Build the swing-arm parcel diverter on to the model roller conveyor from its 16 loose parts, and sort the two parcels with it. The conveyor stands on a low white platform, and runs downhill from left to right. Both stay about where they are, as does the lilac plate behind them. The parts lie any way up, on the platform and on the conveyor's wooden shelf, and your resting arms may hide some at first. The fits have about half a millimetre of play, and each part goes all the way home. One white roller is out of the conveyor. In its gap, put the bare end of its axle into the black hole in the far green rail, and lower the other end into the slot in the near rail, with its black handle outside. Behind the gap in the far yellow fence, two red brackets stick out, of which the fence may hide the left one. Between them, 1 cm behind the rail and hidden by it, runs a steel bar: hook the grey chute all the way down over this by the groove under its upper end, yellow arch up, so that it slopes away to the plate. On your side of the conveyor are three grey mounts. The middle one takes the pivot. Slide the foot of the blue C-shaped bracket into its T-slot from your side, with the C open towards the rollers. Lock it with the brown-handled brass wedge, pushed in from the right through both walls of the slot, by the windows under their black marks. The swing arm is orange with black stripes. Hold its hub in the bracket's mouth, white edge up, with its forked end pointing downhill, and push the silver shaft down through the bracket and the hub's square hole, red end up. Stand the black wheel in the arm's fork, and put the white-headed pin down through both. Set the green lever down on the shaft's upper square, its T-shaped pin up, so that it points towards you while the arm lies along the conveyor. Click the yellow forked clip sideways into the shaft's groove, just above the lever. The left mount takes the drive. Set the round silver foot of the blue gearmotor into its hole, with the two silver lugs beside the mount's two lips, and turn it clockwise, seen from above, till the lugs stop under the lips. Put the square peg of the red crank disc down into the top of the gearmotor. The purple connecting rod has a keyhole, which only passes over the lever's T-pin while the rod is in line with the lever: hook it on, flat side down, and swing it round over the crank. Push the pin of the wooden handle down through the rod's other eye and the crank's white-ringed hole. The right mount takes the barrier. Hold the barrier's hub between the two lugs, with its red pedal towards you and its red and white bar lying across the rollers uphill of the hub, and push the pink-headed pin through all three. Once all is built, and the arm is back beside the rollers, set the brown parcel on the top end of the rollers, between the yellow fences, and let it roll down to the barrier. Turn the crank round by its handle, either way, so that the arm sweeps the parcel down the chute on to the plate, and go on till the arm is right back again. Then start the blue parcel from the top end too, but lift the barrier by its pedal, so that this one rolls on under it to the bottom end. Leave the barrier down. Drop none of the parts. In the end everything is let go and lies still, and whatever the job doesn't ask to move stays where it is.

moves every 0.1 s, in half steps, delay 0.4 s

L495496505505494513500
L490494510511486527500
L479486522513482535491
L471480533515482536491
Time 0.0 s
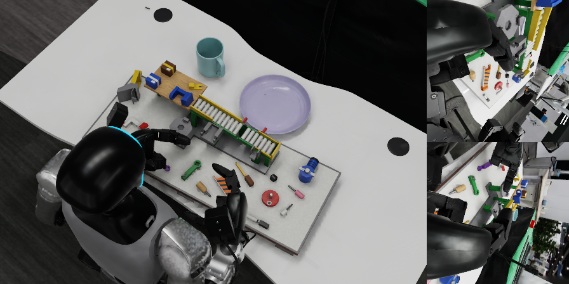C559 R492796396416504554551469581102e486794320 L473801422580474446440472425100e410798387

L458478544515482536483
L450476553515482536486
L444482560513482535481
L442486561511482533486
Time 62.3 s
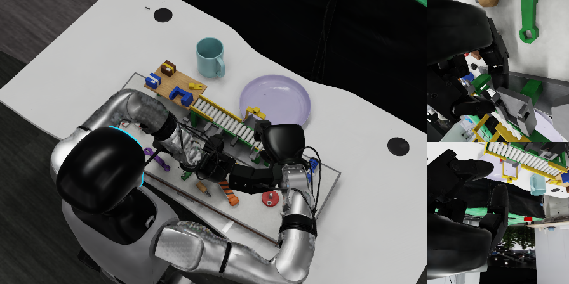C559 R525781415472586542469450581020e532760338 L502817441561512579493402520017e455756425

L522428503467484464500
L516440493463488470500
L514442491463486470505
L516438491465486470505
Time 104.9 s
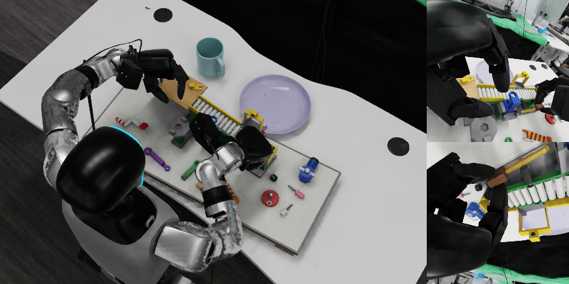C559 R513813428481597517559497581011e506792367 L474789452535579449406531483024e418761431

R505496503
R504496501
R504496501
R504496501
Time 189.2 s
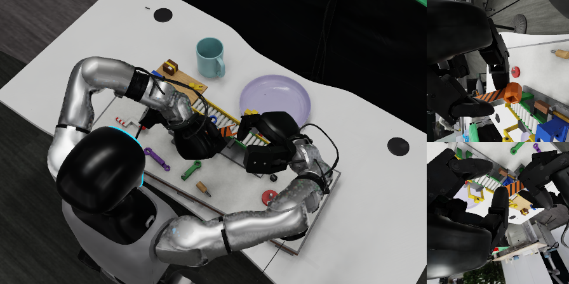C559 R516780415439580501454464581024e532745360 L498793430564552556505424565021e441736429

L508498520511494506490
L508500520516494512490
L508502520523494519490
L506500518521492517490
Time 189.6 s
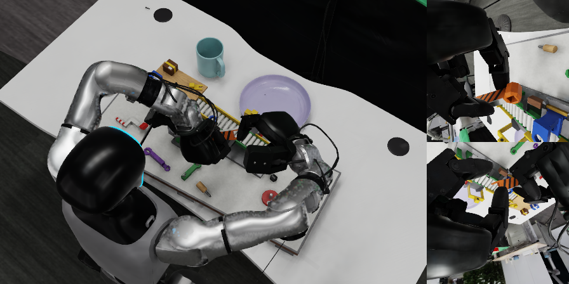C559 R516780415439580501454464581024e532745360 L500796430561552560514419557021e448737427

L501494523511490506490
L498492518504490499490
L501490515501492496490
L501490515500492498490
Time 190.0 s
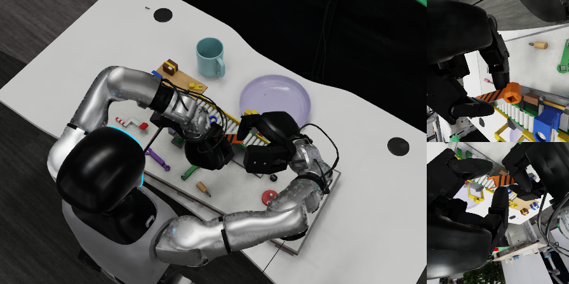C559 R516780415439580501454464581024e532745360 L501797431557551564523415547021e453737424

L501492513500494498490
L502492511
L501496504
L502498502
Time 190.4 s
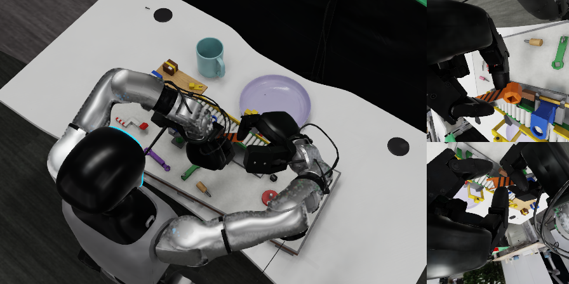C559 R516780415439580501454464581024e532745360 L501797432555551566523414546021e455737423

L500498502
hold
hold
hold
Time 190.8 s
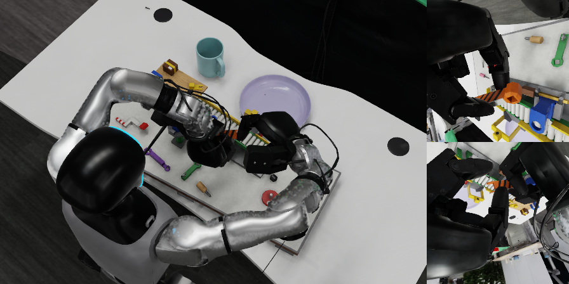C559 R516780415439580501454464581024e532745360 L501796433554550567521414547021e454736423

hold
R499498504486510497500
R497494505475520495500
R496492511464526495514
R495496515460528496500
R493496523458530495496
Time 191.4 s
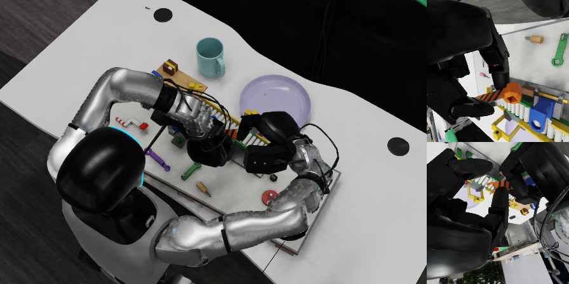C559 R516780415440580500454466582024e532744359 L501796433554550567521414547021e454736423

R493496525458530495494
R494498529458530495500
R495500532460530494500
R497504534460530494500
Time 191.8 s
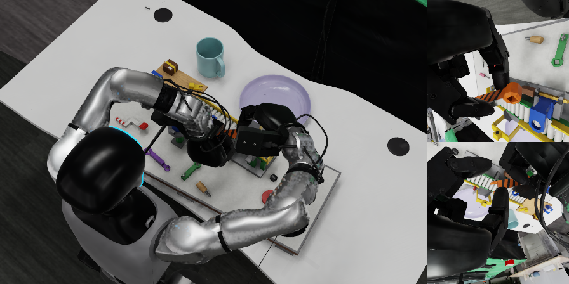C559 R515777418443582494465483592027e530738359 L501796433554550567521414547021e454736423

R501506535463532492500
R503512535463532492500
R505516534465532491500
R508522530467532491500
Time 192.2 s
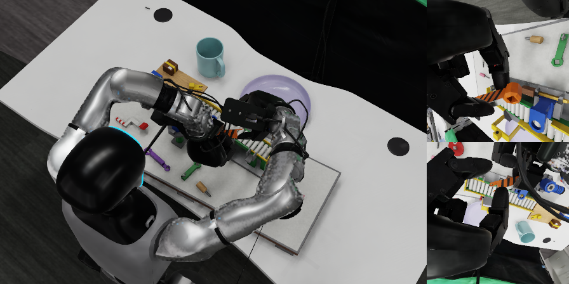C559 R512777424445581480481511598026e525733367 L501796433554550567521414547021e454736423

R512524523471530492500
R515522515477526493500
R516518510481520494500
R515518505485516493500
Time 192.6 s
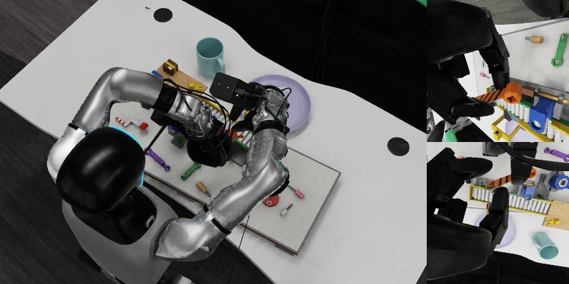C559 R510780430445578471497533594026e519732376 L501796433554550567521414547021e454736423

R516516503487514493500
R516516501489514494500
R516516503489512494500
R516516503489512492500
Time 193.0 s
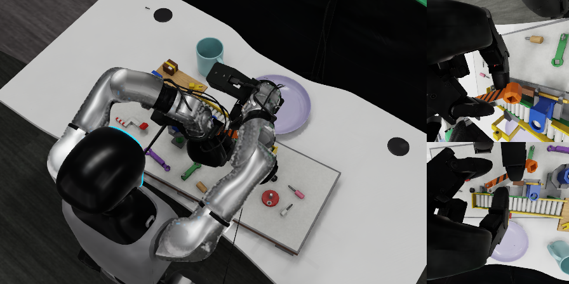C559 R510784432443575467508546589026e515735382 L501796433554550567521414547021e454736423

R516510501491510492500
R516504499495508493500
R516500499499504494500
R515500499
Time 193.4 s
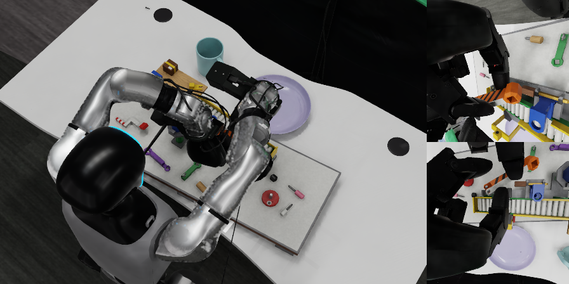C559 R509787432442573465512551585026e513737384 L501796433554550567521414547021e454736423

R515500499
R515500499
R513500499
R510498500
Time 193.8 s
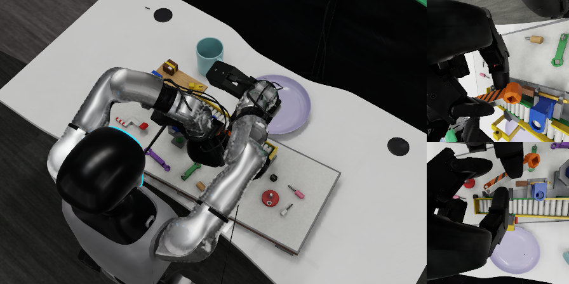C559 R510787433442573464515553584026e513738385 L501796433554550567521414547021e454736423

R506498501
hold
hold
hold
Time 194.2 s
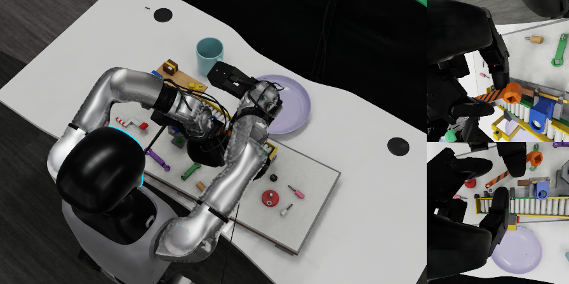C559 R511788432442574465516553583026e513738385 L501796433554550567521414547021e454736423

hold
R502512502500502502500
R504520503
R505524503499502504500
R500520500
R496518499
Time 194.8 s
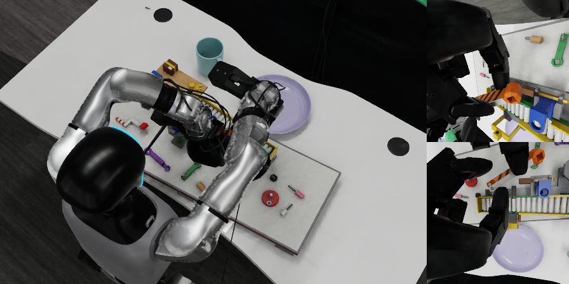C559 R511788433443574465517552583026e513739385 L501796433554550567521414547021e454736423

R495518497501500504500
R491520496
R487518493
R489514496
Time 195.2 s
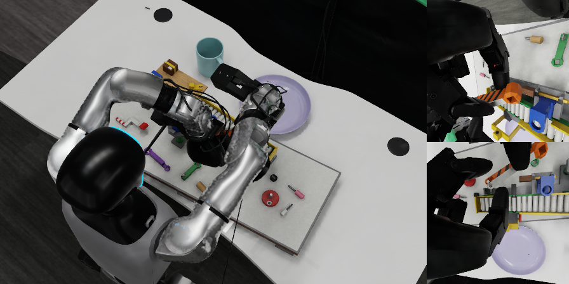C559 R512791433442574466518552583026e513741386 L501796433554550567521414547021e454736423

R491510496497500504490
R492506498500500502490
R492504498500500502493
R495504497
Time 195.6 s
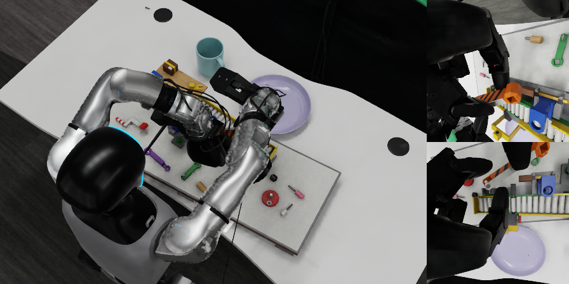C559 R512794432442574466517552584026e514742386 L501796433554550567521414547021e454736423

R496502499
R496500499
hold
R498502500500500502485
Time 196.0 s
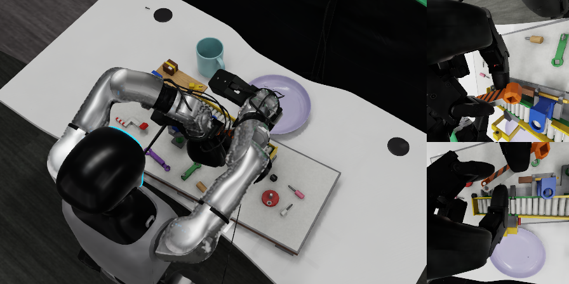C559 R511794432442574466517552584017e514742386 L501796433554550567521414547021e454736423

R500500500500500502485
R500500500500500500493
hold
hold
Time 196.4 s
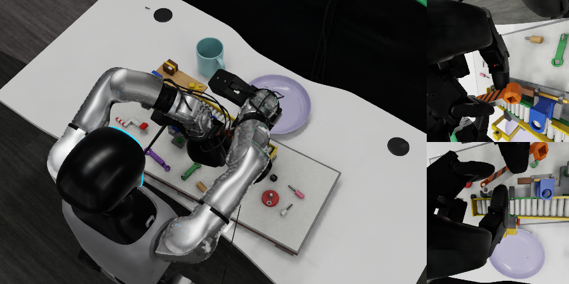C559 R511794432441573466517552584009e514742386 L501796433554550567521414547021e454736423

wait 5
L500500500500500500516
L502500500500500500516
L497494495500500500513
L496488491500500500509
L488478477498500500507
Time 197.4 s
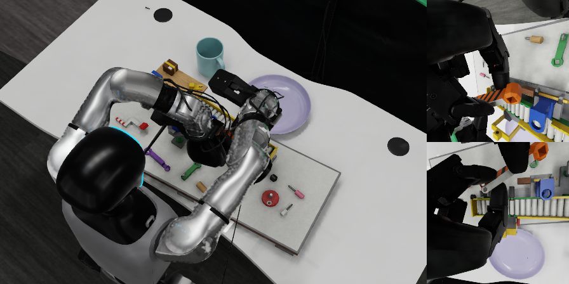C559 R511794432441573466517552584007e514742386 L501796433554550567521414547021e454736423

L484468468498500500506
L487478475498500500506
L493492484498500502505
L497502493498500502505
